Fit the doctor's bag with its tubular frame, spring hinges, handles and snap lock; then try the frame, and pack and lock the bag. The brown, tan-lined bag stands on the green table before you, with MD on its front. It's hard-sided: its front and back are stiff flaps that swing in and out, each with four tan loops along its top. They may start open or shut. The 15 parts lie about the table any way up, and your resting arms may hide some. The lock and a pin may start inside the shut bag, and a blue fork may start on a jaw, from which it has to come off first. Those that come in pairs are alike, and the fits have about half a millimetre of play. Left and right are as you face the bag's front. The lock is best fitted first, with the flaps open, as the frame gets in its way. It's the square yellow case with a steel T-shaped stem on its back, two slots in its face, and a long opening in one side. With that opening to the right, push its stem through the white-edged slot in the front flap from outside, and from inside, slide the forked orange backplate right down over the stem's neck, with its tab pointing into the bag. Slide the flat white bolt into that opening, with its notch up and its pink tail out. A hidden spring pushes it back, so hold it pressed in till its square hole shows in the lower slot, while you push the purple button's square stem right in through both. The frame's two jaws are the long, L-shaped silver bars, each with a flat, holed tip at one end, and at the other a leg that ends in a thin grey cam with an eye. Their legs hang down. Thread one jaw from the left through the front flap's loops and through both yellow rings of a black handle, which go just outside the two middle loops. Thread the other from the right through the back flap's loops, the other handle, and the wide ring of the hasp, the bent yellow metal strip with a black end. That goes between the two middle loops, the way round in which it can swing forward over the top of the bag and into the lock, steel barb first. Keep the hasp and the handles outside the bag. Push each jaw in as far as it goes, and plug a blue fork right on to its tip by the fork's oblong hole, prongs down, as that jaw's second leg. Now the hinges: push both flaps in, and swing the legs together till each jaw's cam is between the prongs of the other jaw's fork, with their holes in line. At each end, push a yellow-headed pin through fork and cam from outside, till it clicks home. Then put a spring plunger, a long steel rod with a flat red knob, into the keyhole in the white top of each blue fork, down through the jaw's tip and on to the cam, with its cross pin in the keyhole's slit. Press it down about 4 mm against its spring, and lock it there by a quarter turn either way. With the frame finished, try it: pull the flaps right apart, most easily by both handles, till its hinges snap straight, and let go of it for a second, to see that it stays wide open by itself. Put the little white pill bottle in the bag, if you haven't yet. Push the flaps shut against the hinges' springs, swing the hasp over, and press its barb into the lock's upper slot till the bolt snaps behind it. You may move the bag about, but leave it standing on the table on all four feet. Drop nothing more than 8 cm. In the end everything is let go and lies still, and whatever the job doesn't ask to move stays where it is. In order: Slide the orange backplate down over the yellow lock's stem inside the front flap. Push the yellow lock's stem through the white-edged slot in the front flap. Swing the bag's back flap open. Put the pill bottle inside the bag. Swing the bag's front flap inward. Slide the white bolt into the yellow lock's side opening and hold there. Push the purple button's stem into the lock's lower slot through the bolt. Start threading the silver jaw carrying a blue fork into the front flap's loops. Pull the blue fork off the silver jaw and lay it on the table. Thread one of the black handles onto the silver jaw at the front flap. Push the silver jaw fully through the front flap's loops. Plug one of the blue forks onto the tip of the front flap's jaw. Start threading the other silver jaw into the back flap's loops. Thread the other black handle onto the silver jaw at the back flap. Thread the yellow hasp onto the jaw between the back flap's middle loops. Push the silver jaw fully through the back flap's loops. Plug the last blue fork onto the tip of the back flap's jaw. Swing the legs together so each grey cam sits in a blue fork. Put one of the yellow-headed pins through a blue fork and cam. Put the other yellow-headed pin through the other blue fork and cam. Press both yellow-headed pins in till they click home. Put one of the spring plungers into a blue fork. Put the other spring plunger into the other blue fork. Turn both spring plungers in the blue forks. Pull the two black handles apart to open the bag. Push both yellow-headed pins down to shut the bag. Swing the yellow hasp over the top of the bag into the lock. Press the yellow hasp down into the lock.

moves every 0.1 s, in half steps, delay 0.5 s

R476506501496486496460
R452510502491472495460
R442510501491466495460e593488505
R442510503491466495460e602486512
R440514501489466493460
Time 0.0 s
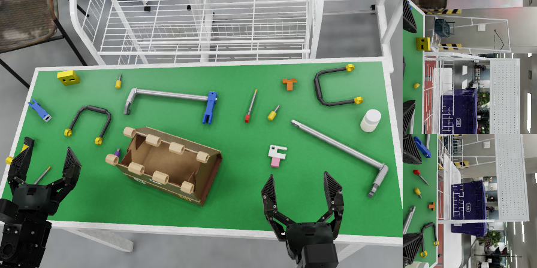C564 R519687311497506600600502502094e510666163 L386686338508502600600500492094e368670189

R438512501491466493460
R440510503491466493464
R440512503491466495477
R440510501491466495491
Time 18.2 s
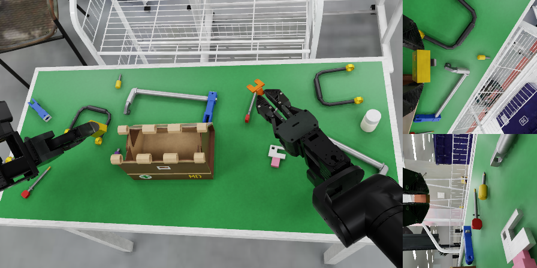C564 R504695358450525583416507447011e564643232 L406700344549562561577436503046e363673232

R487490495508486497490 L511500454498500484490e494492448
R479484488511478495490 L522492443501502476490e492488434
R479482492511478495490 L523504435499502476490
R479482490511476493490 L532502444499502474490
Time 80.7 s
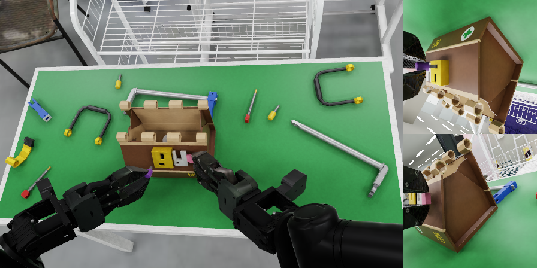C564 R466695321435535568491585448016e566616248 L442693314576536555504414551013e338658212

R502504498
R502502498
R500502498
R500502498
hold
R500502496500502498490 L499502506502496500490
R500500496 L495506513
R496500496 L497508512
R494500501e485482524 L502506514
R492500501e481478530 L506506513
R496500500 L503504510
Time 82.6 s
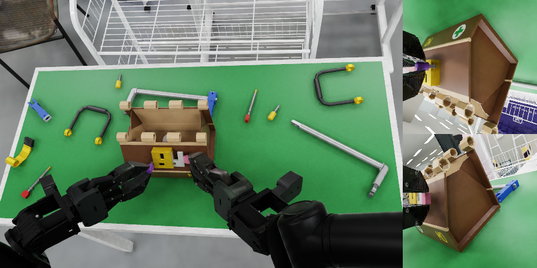C564 R463695320436535568491585448016e563612254 L442695317575536556504413550013e340660214

R488500499
R482500502
R482500502e480496522
R482500502e480494522
R486500502502500498490
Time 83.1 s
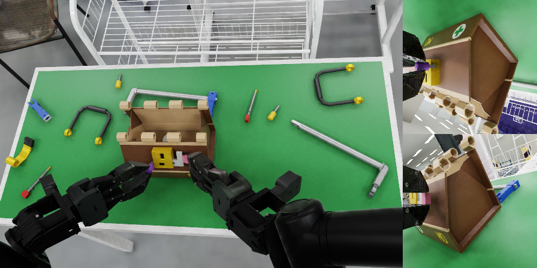C564 R463695320436535568492585448016e561612256 L442695317575535556504413550013e340660214

R490500501
R488500501
R486500502
R488500501
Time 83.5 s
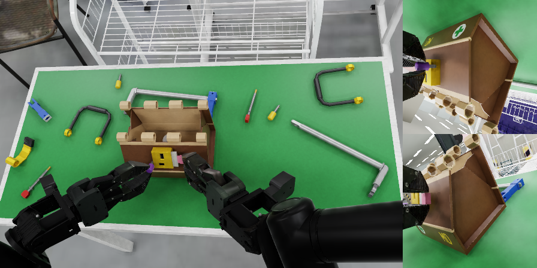C564 R459695321436535568491585448016e559611259 L442695318575535556504413550013e340660214

R492500501
hold
hold
hold
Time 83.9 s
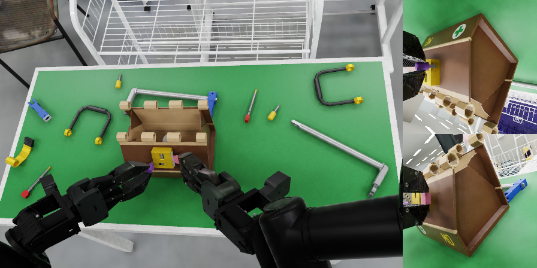C564 R457695321436535568492585448016e557611261 L442695318575535556504413550013e340660214

hold
hold
hold
hold
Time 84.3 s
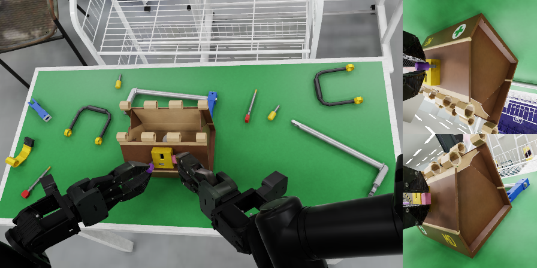C564 R457695321436535568492585448016e557612261 L442695318575535556504413550013e340660214

L503494488500498500490
L503488477
L505488475
L509494489
L514498496
L518498498
L518496498
L516496498
L516496498
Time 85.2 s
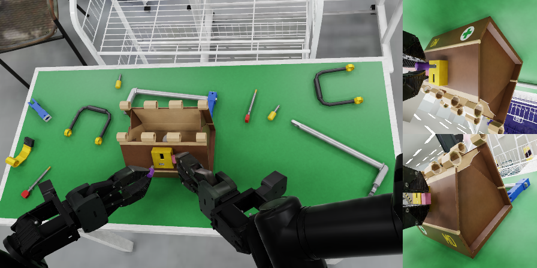C564 R456695321436535568492585448016e556612261 L443694314574536557503414550013e340660212

L510498499
L504498500
hold
hold
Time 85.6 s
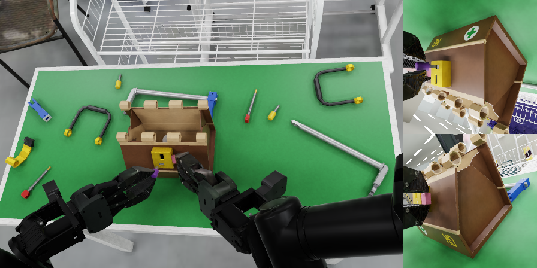C564 R456695321436535568492585448016e556612261 L446694314574536557503414550013e342661212

hold
hold
L500498502504496502490
L500498504504492504490
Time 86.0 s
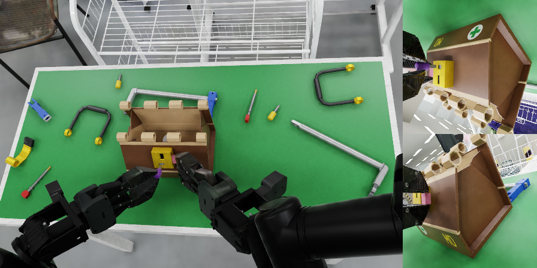C564 R456696321436535568492585448016e556612261 L447694314574536557503414550013e343662211

L502504502500494502490
L504506504
L501508508
L499508510
L501508510
L500510514
L501504508
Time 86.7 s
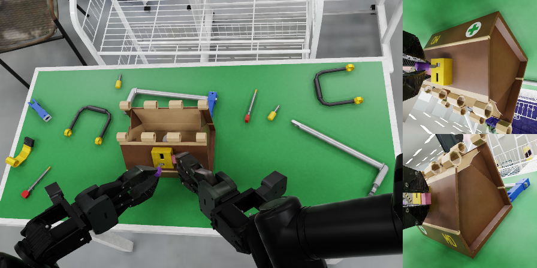C564 R456696321436535568492585448016e556612261 L447694315571536560503413548013e344663211

L500500504
hold
hold
L498500504
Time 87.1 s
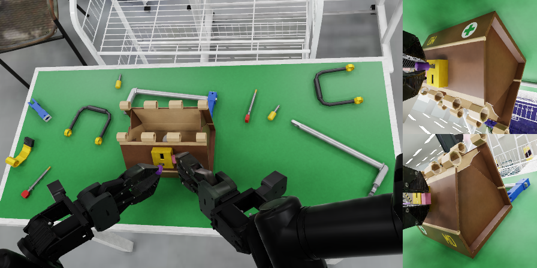C564 R456695321436535568492585448016e556612261 L448696317571536560503413549013e345664212

L499502508
L501504510
L501506510
L501502506
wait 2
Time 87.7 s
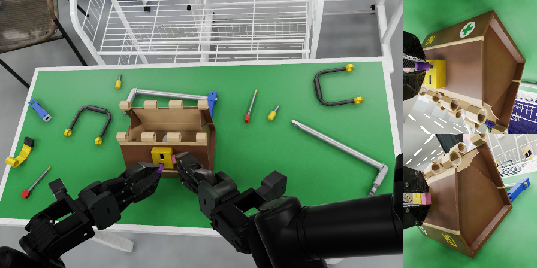C564 R456695321436535568492585448016e556612261 L448696318571536560503413549013e345664213

hold
R500500500500500500514 L500500502500500500514
R500500500500500500508 L500500500500500500510
R500500500500500500506 L500500500500500500508
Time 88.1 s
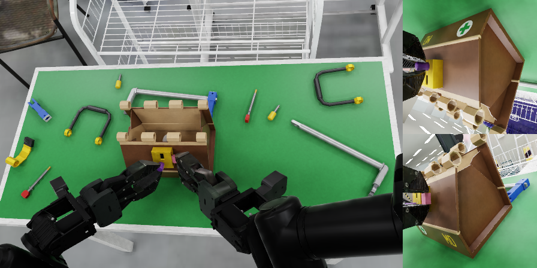C564 R457695321436535568492585448016e556612261 L448696319571536560503413549013e346665214

hold
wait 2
R519480474 L492478469
R536462446 L485456439502502500500
R535466456487504510514 L479462456511514509514
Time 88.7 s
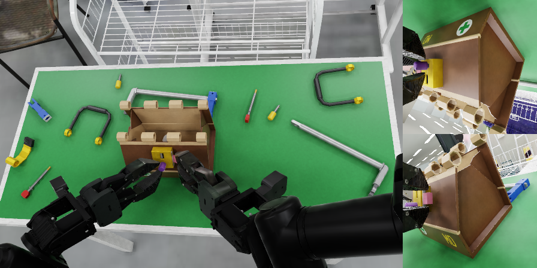C564 R457695321436535568492585448023e558611260 L448696319571536560503413548022e345664213

R521472475476504521514 L475480491518522516514
R514476498475506525512 L470490518520526518511
R513486509473506525505 L472496523520526518500
R510484513473506527500 L469498530520526520500
R512482517475508527500 L473498527520526520500
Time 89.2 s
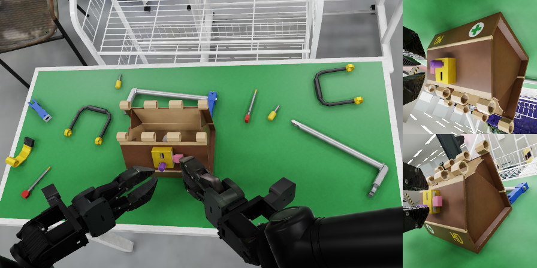C564 R460691315436536568490584447024e562609256 L446691312572536559505412547023e341660210

R510484513475508525500 L471496529522526520500
R510486513475506525500 L473498525520528518500
R509484511475506525500 L472500523520528518500
R512486513473506525500 L471498526520526520500
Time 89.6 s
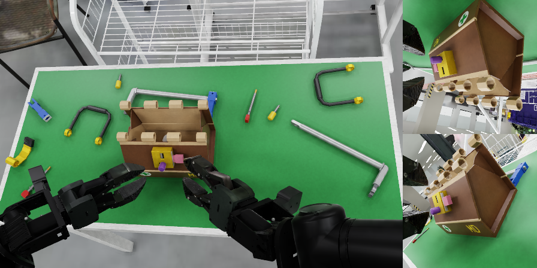C564 R462686313430536562473566430036e568607247 L441690313579538548526408530035e333652220

R509486511473506527500 L472498523520526520500
R512486513475508525500 L473496525522526518500
R509488511475506525500 L473498525520526518500
R507484511475506525500 L471498526520526518500
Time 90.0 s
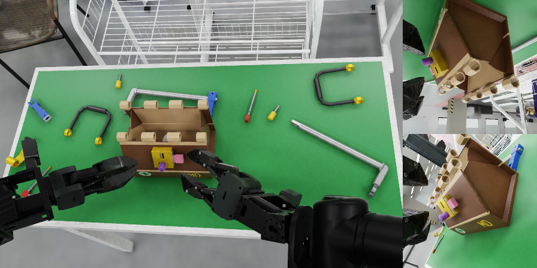C564 R463683315426535558459545421036e570609244 L436689318583542538542409509035e329646230

R511488511473506525500 L471496527520528518500
R509486509473506525500 L473498525518528518500
R509486511473506525500 L473496527520526518500
R507484511475506525500 L475496527520526518500
